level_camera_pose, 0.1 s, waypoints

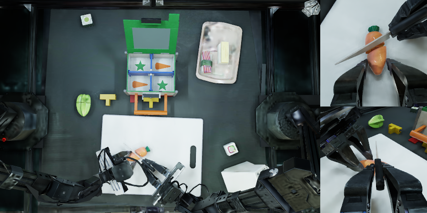R -28 789 -136, -75 22 63, 64 -3 77, 10. L -80 827 -124, 62 72 31, 43 2 -90, 28. Camera 856, 2 100 7, 100 -2 0
R493697216425522563564497577010 L480707219562572531543502410028

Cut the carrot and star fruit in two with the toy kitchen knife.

R493698215425521562563498578000 L480707219562572530543501410016
